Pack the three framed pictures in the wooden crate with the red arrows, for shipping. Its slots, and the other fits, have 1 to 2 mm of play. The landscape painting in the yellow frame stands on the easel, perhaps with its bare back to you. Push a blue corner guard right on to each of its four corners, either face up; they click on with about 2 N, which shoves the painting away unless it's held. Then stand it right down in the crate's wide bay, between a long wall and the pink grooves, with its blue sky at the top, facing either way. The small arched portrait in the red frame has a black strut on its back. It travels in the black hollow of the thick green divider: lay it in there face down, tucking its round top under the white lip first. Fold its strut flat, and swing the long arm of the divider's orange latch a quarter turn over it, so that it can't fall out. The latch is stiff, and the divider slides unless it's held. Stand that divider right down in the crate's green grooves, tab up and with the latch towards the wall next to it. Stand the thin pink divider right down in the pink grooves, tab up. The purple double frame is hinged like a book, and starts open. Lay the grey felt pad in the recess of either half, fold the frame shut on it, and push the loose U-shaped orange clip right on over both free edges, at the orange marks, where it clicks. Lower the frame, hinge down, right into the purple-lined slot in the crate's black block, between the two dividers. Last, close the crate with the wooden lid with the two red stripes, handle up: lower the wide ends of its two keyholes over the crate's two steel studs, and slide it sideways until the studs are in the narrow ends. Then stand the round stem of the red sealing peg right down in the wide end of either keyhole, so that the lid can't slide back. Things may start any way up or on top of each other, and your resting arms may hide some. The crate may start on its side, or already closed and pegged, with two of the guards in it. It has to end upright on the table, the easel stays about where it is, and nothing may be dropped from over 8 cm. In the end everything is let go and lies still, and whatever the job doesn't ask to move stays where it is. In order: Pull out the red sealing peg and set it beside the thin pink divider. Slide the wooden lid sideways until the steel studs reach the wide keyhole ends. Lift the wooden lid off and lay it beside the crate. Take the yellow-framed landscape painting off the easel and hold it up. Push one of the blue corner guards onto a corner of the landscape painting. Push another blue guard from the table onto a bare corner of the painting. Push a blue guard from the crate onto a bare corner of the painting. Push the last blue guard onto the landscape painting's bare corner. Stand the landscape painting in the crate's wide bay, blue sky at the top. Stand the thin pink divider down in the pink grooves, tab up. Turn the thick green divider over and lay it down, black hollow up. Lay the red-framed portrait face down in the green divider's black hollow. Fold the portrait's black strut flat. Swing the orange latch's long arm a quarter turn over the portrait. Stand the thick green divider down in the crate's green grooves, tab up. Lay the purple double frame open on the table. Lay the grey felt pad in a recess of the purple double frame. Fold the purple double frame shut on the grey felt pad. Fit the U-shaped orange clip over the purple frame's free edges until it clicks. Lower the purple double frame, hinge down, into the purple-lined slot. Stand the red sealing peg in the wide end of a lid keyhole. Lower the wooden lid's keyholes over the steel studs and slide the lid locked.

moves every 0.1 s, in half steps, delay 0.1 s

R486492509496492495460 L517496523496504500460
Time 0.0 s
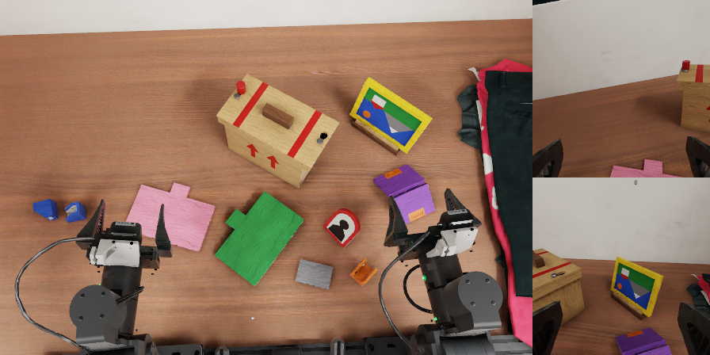C570 R567677307487505599599501513091 L449678302502506600599512497092

R471486518490486492460 L536492545490506498460
R463480524486482489470 L546502562481506498469
R457460526491478486487 L540490567483502497487
R460450527496478486494 L535468572489498496494
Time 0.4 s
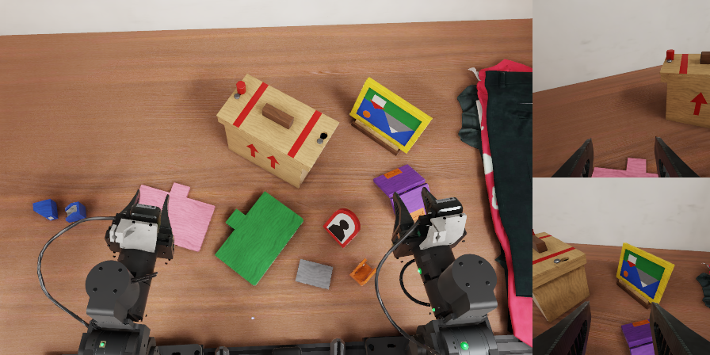C570 R564681310482517597598500518043 L457682309510516598599511488042

R468456521499482489500 L523464555496496495500
R465460520499482487500 L528464555497498495500
R461458525496480486500 L534464564497500495500
R457458531493476485500 L547458577497502493500
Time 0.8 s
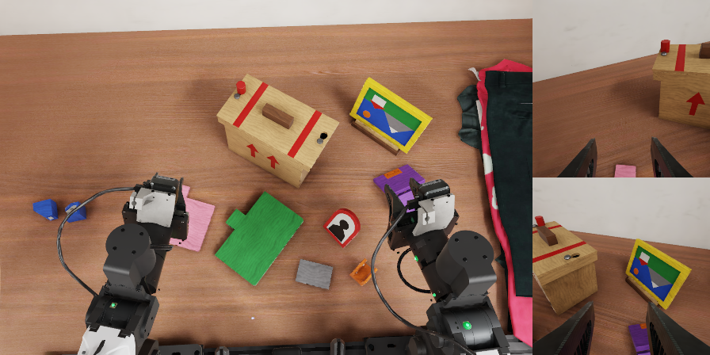C570 R559680313476526593596496526040 L463684318512527596598511485040

R466464522497482488500 L534466559499500494500
R465466520497480488500 L537464560498502492500
R461462525495478489500 L544466566494504492500
R458458533494476487500 L556470578490506492500
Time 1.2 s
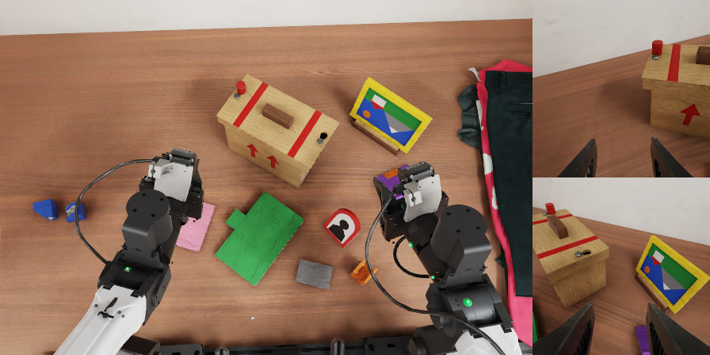C570 R555680317470536588594494535040 L469685327514535593598509481040

R465460525498480490500 L543472559497504493500
R463460524498480490500 L544480557492504493500
R457464526495478489500 L548490561484506494500
R452456535495474489500 L557492571480508494500
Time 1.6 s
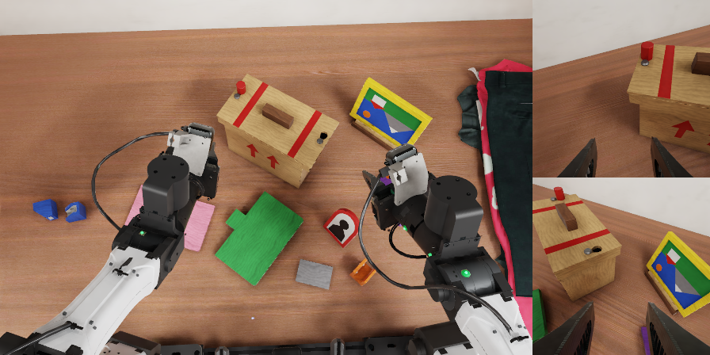C570 R550680320465548581590493543040 L476687335517544588597507478040

R452458535494474487500 L557480580490506492500
R452460533494474487500 L557470586497506488500
R450458534494472487500 L555468589499506489500
R464462528499480494500 L540472563502504490500
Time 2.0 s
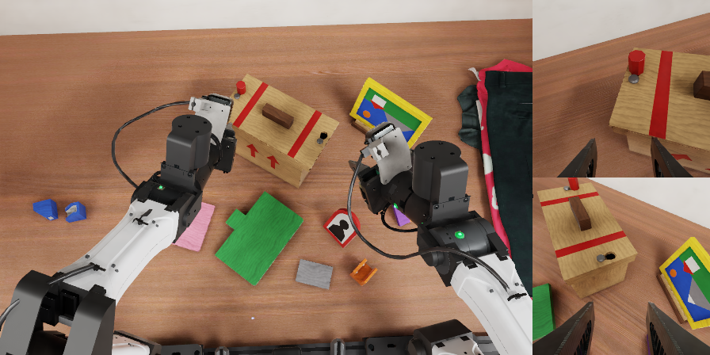C570 R543679325460560569583492555040 L484688349519554582597504474040

R456462534496476491500 L534474550505504491500
R447464538488470488500 L530478546505504491500
R433460551484464485500 L527478538505502491500
R431458552486462484500 L521478526506502493500
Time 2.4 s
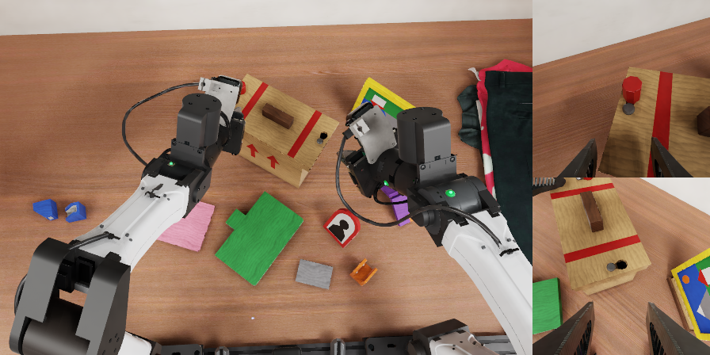C570 R537679330458572555576495565040 L486689354521554581596503473040

R431440552492462488500 L515474517506502493500
R436424552498464490500 L515472517506502493500
R443418548504468494500 L515472517506502493500
R439440550501468493500 L515472517506502493500
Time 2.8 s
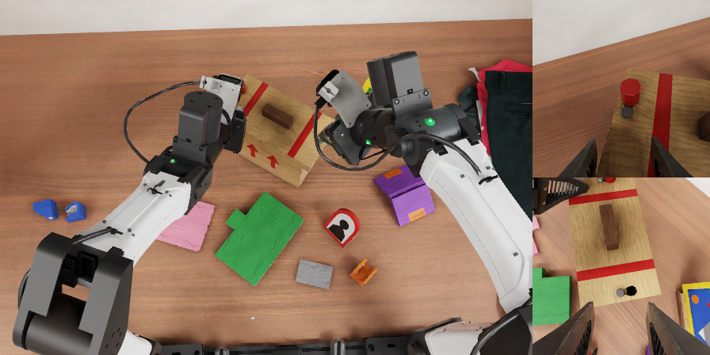C570 R530673337457581541566497575040 L487689355521554581596502473040

R438468546497470493500 L512480512505500496500
R441488545497472493500 L507492506
R458506528497480497500 L503498503
R474508516500488500500
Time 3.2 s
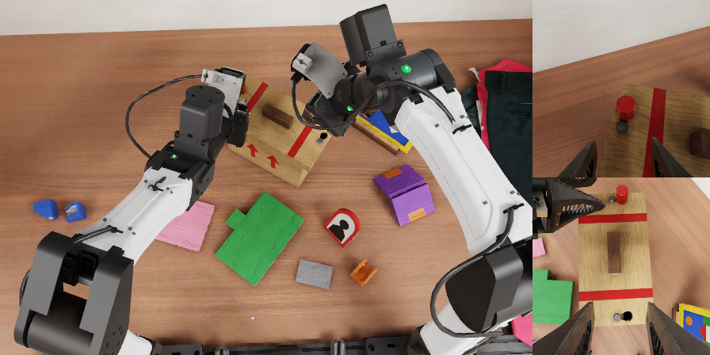C570 R523671343458585531556498583040 L488686356523552582596501473040

R483510506498492501500
R484508503498494501500
R484512503498494501500
R486512502498494501500
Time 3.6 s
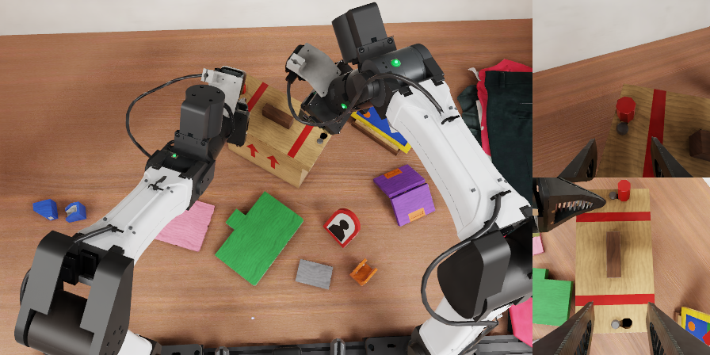C570 R522674344458587528555499584040 L488686357523552582596500473040

R487514501498494501500
R487518501496494500500
R487522501496494500500
R487518501497494499500
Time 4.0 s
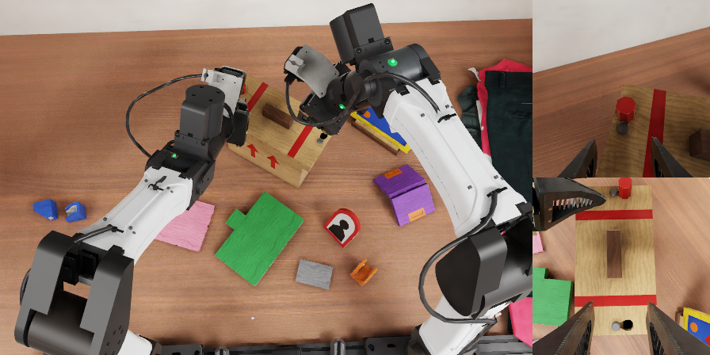C570 R521676344459587527555500584040 L488686357523552582596500473040

R488510499
R488506499
R490506498
R491506500
R491506500
R491506500
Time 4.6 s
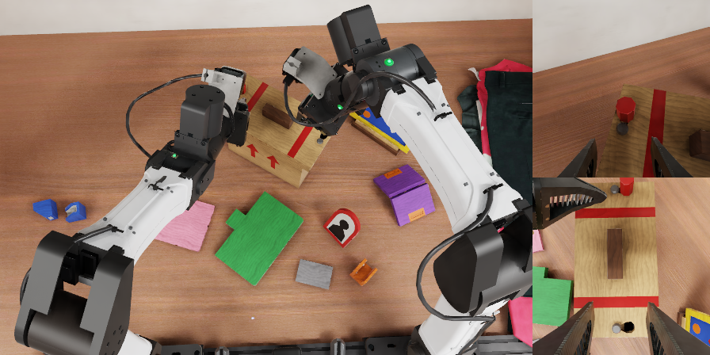C570 R521676344459587526554500584040 L489686357523552582596500473040

R494504501
R496502500
hold
hold
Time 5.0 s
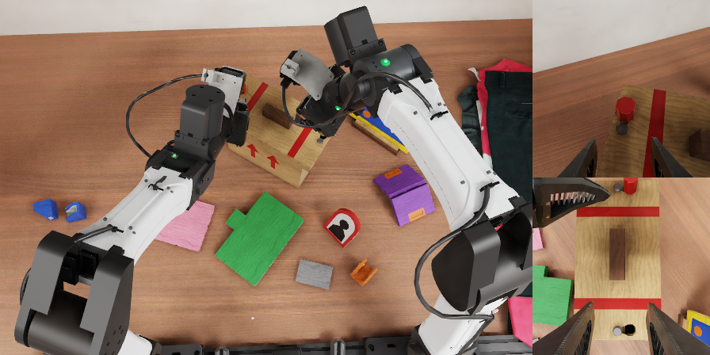C570 R520677344459588525553500585040 L489686357523552582596500473040

hold
hold
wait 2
L507504515504502500500
L510508526
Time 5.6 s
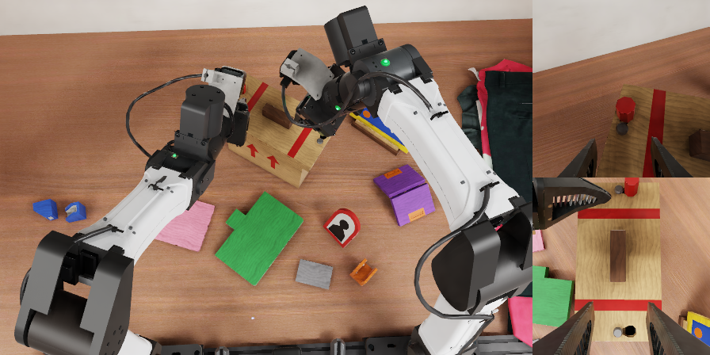C570 R520677344458587525553501585040 L489686357523551583596500473040

L511514528503502501500
L508516523
L508512518
L508510516
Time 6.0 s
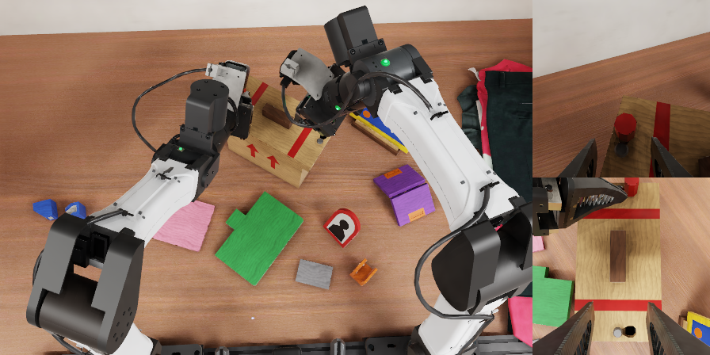C570 R520677344458587525553501585040 L490687361523550584596500473040

L507510515503502501500
L507510515
L504508509
L504508509
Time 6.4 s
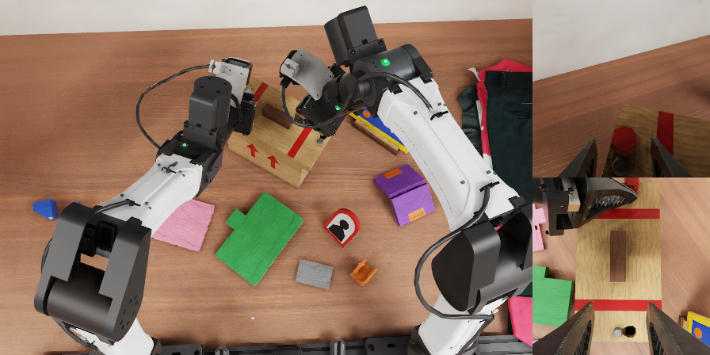C570 R520677344458587525553501585040 L491688364524549584596500473040

L504508509
L503508507
L502508504
L501504502
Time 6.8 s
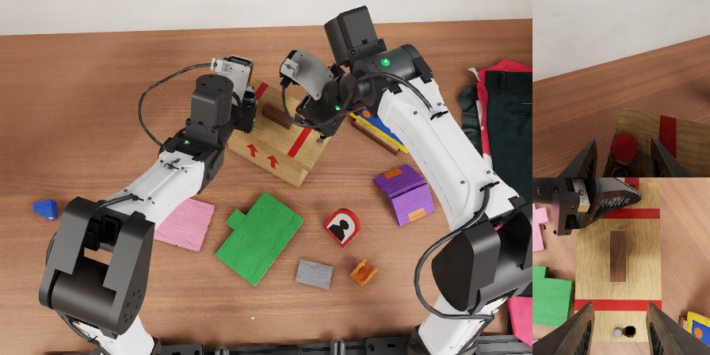C570 R520677344458587525553501585040 L492689365524549584596501473040

hold
L500502500500500500461
L500504500498500501461
L500504500498500501484
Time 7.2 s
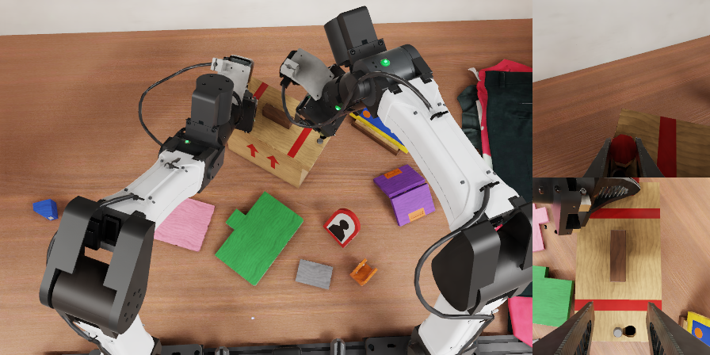C570 R520677344458587525553501585040 L492689366524548584596501472017

L500504500498500501484
L499502498500500500484
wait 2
L499488498502500499490
L498470496506500499490
L498464496508500498490
L498458496510500498490
L497444495512500497490
L497432495514500496490
L497426495515500495490
L497428493515500493490
L473438479502498499490
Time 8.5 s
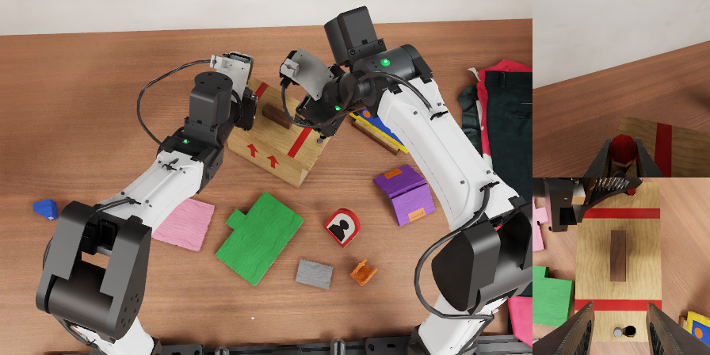C570 R520677344458587525553501585040 L492685366524546586596501472017

L451442465490494502490
L442434450482496504490
L435430444478496506490
L447432456486496504490
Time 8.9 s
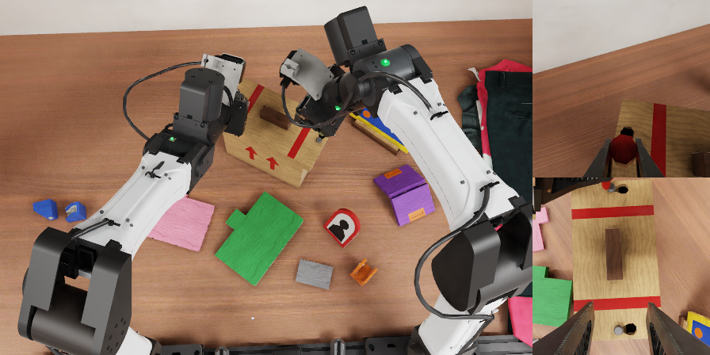C570 R520677344458587525553501585040 L484683356520562576596502474017

L457432456488500503490
L454446444482500504490
L457452454486500502490
R485512507 L455452455486500502490
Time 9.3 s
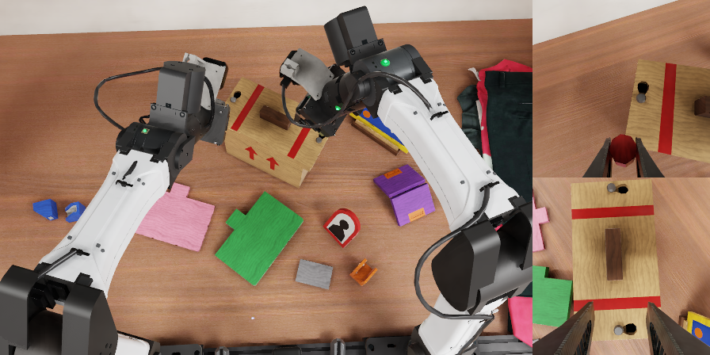C570 R520677344458587525553501585040 L478680348517573566596502474017

R471524513501500502500 L452458445480502505490
R471530513 L460464452484500503490
R473544513494502501500 L459464455486500504490
R472548515494504501500 L454472444480500505490
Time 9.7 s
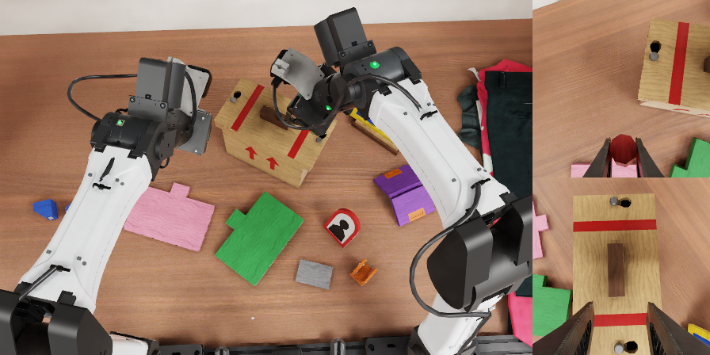C570 R516679346457586527551499586040 L471678339513584553596502473017

R477540513496504500500 L458476451482500504490
R482538508495504498500 L457478454485500505490
R486534509495504498500 L455486446480502505490
R492530510 L459492450482500504490
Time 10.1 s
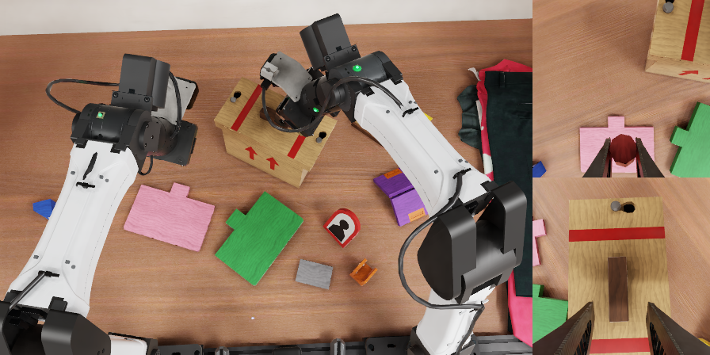C570 R511684348456586526551500586040 L464679329509592537596502473017

R493534510 L458496453481500507490
R493534510 L456504448477500506490
R494532507 L456508452479500507490
R496532506 L454518453477500508490
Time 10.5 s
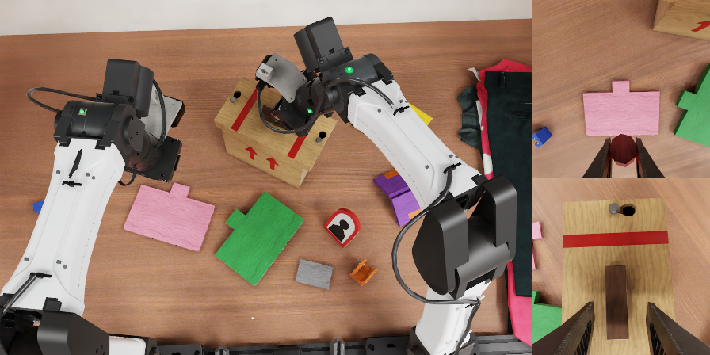C570 R509687349455586526551501586040 L457681319505598520596501473017

R497530508 L453528447472500511490
R499526507 L453532447472500511490
R500522504 L451544446470500512490
R502518504 L446554437466500511490
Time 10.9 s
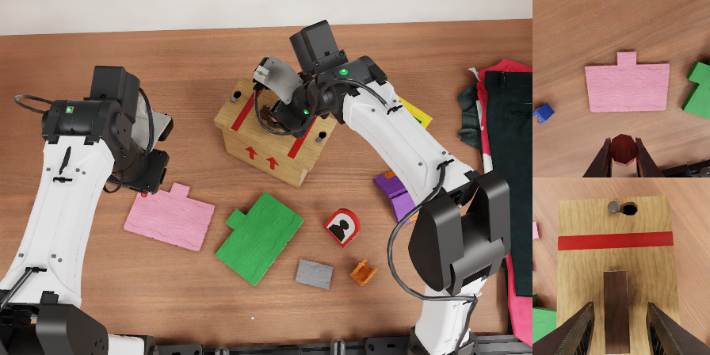C570 R508689350455586526552501586040 L452683313502600509596501472017

R503516503 L448558431464498512490
R504516505 L449562429462500513490
R504516505 L449564429462500513490
R503514503 L449564427461500511490
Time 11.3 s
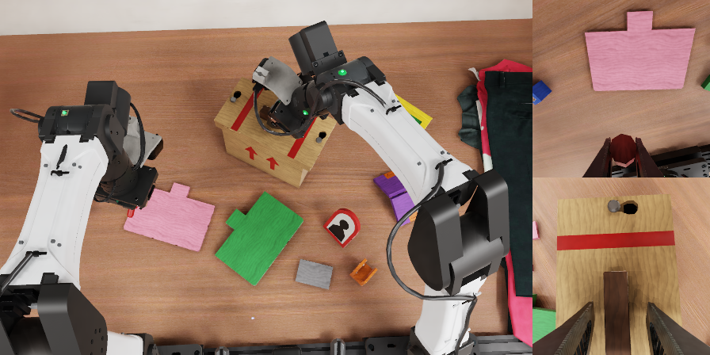C570 R508690350456586525552502585040 L444692304496600491596502472017

R503508503 L449566427461500511490
R501502502 L450566426462500513490
L450568426462500513490
L462548442472500511490
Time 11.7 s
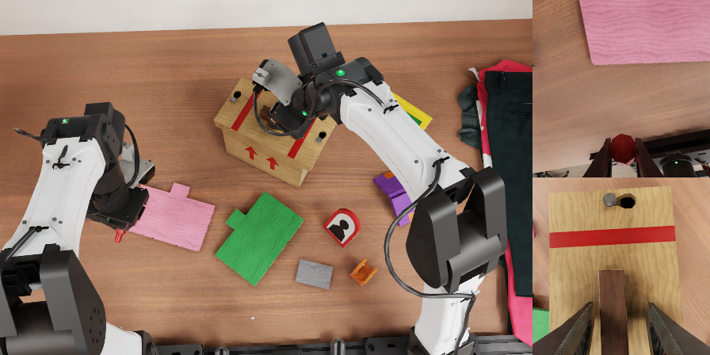C570 R509691350457587525553501585040 L438700296492596475596501472017

L466550450476500509490
L469552453477500508490
L469558448475500507490
L474550448477500506490
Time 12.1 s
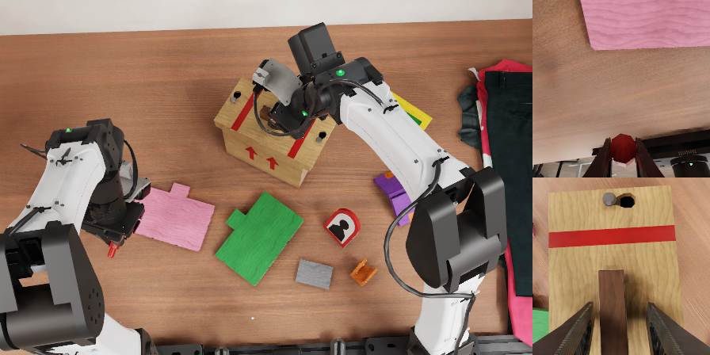C570 R509691350457587525553502585040 L433710291488592463596501471017

L476540454481500507490
L482526462485500505490
L488524468486500504490
L493524475490500502490
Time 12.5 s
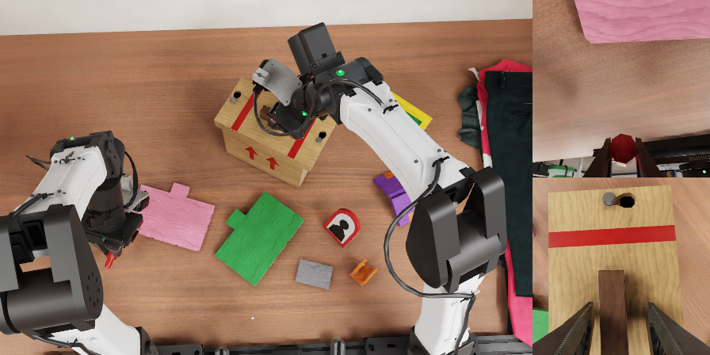C570 R509691350457587525553502585040 L431714288486590459596501470017

L495526474490500502490
L495524471488500503490
L496524473488500503490
L496524473490500502490
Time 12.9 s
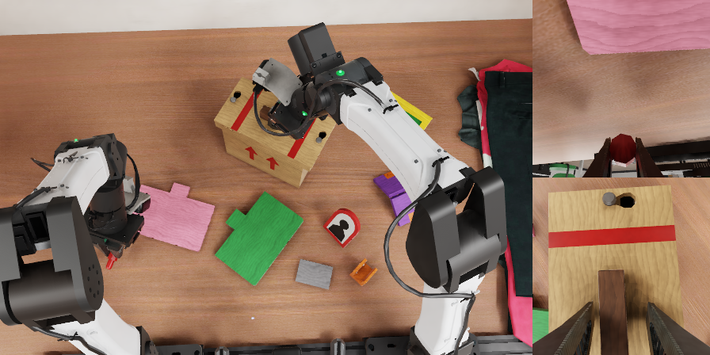C570 R509691350457587525553502585040 L431717288485589457595501470017

L496522473490500502490
L496514473490500502490
L497510475492500502490
L497506475492500502490
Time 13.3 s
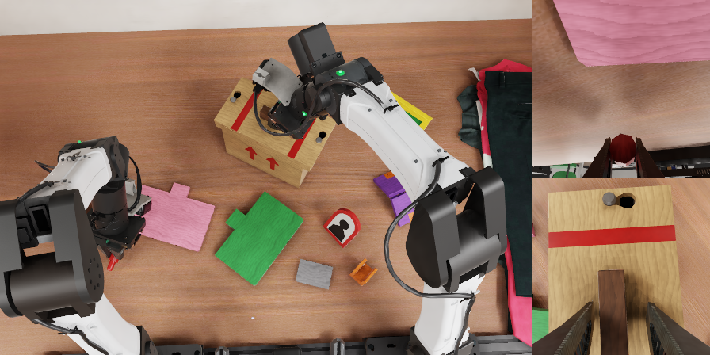C570 R509691350457587525553502585040 L431720288485589456595501470017

L497506475492500502490
L497506475492500502490
L497506475492500502490
L498504481
L499502487
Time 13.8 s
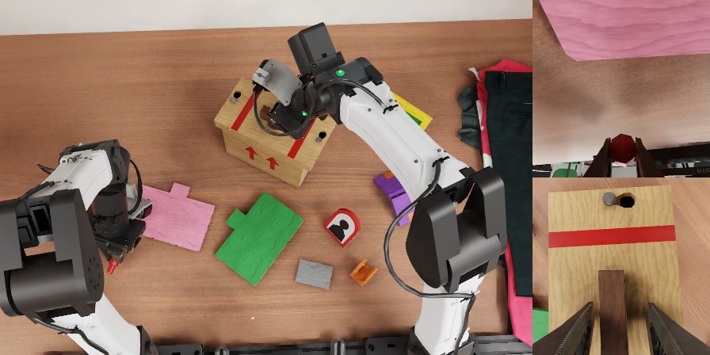C570 R509691350457587525553502585040 L431720286485588454595501469017

L499502494
L498500496
hold
hold
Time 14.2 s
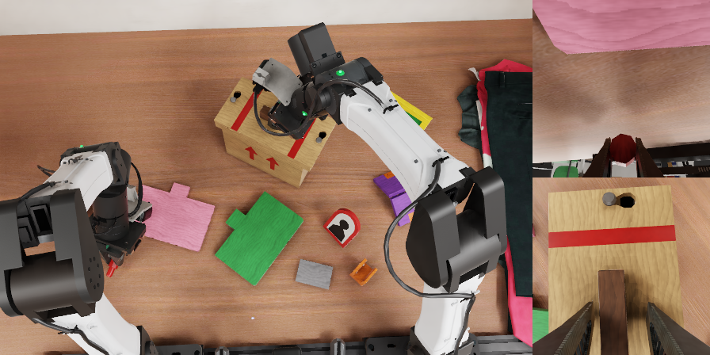C570 R509691350457587525553502585040 L431720285484587453595501469017

R495486504503498503500
R493474508506498504500
R490476507506496504486 L500504500
R486478504504494505486 L500508500
R485480500504490505493 L500514500
R484480499503488503500 L500516500
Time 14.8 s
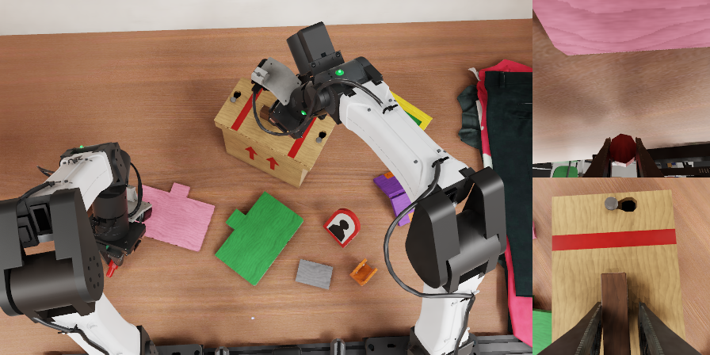C570 R508691350456586525552501585026 L431721285484587453595501469017

R489480490503490503500 L500514500
R492478482505492502500 L500512500
R493482479503494503500 L500508500
R494484477 L500504500
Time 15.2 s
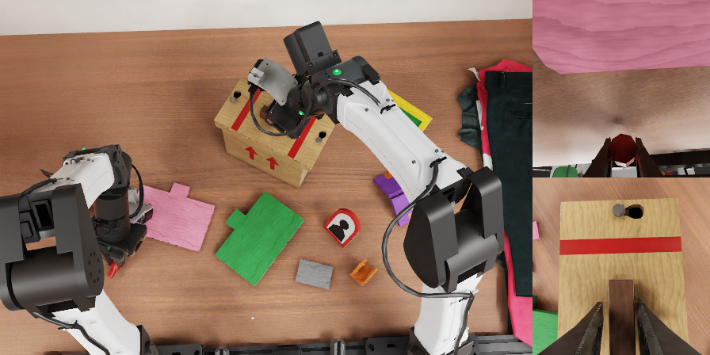C570 R506691349456586524550501587026 L431723285484587453595501469017

R496492478500496500500
R497500479497498499500
R497498479 L500502500501500502516
R497498479 L500502500501500502516
